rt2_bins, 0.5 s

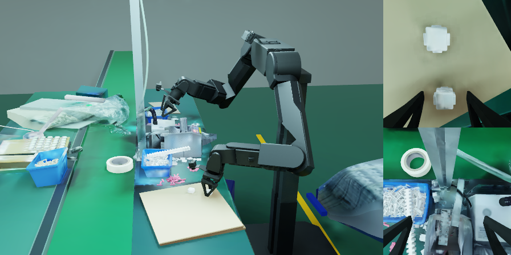R 447 -231 226, 59 1 -80, 0 -100 -1, 99. L 288 233 34, 19 -9 -98, -40 -92 1, 58. Camera 527 1781 877, -10 -93 -34, -99 11 0

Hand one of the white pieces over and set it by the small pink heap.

0 128 128 128 128 128 128 2 128 129 128 128 127 129 211
